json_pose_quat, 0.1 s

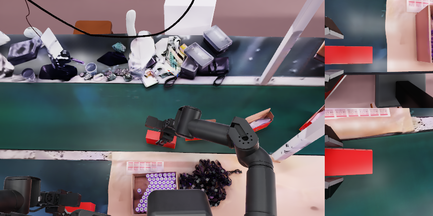R 470 62 65, 7 39 -92, 98 -19 0, 57. L 135 427 142, -1 -23 -97, -100 -1 1, 57. Camera 18 25 1304, 44 2 -90, 2 -100 -1
{"right": {"position": [0.470, 0.062, 0.065], "rotation": [0.129, -0.756, -0.623, -0.156], "gripper": 0.057}, "left": {"position": [0.135, 0.427, 0.142], "rotation": [0.083, 0.705, -0.700, 0.079], "gripper": 0.057}}

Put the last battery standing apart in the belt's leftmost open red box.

{"right": {"position": [0.469, 0.062, 0.075], "rotation": [0.128, -0.755, -0.624, -0.155], "gripper": 0.058}, "left": {"gripper": 0.058}}
